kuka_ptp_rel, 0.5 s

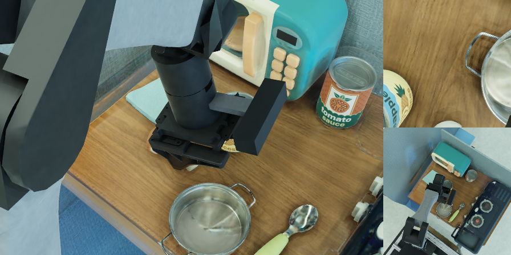R joints 15 106 69 -51 14 92, 321 87 18, 9 -22 -97, -97 -23 -4, 48. Camera 21 -177 578, 47 40 -79, 64 -77 0

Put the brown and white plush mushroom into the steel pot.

PTP_REL {A1 0.06, A2 0.07, A3 0.13, A4 -0.14, A5 0.07, A6 0.04}
GRIP(47.7)
